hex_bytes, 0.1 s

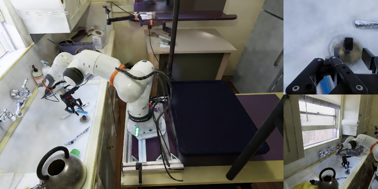R -473 959 869, 61 71 -36, -52 1 -85, 43. Camera 852, 0 67 75, 100 0 0

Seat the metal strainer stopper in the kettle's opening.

7FD80284B800800800806
